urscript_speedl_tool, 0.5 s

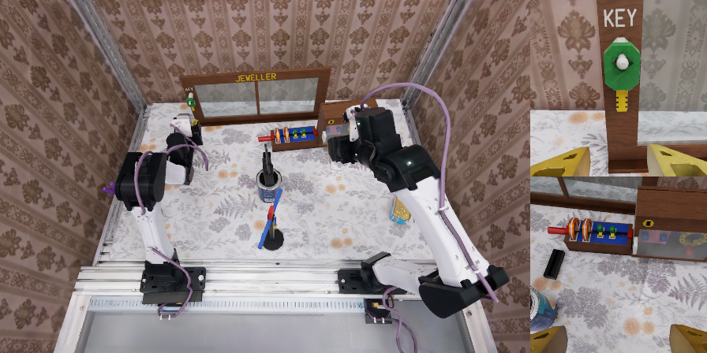R 185 608 455, -16 65 74, 98 0 21, 55. L -312 808 711, -4 5 100, 100 -1 4, 30. Camera 947, -3 86 50, 100 4 0

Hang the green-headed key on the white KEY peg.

speedl(in_tool([0.000, 0.000, 0.000, 0.00, 0.00, 0.00]), a=5) # right
rq_move(102) # right
speedl(in_tool([0.020, 0.001, -0.021, 0.00, 0.01, 0.00]), a=5) # left
rq_move(171) # left
